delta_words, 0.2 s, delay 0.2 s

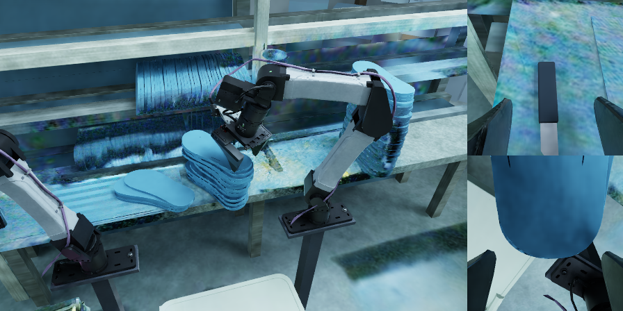R 28 580 742, -30 92 26, 65 0 76, 85. L -708 744 687, -32 23 92, 94 -3 33, 65. Camera 780, 0 61 79, 100 0 0

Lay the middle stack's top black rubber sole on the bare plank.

R left 18 down 17 away 14 tipnear 1 tipright 2 open 1 L right 11 up 33 near 2 tipnear 6 cw 1 tipright 1 open 22
